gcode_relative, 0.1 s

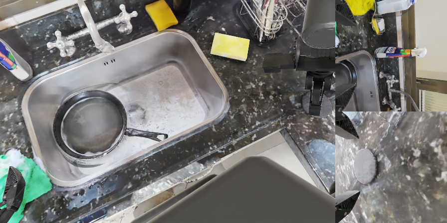R 192 -485 199, -34 -33 -88, 69 -73 1, 101. L 371 337 314, 92 -25 -29, -26 -97 1, 108. Camera 146 24 821, 31 -15 -94, -45 -89 0

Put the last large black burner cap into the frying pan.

T1 G91 G1 X-3.9 Y-4.3 Z-8.2 A0.0 B0.0 C0.0 S100.9
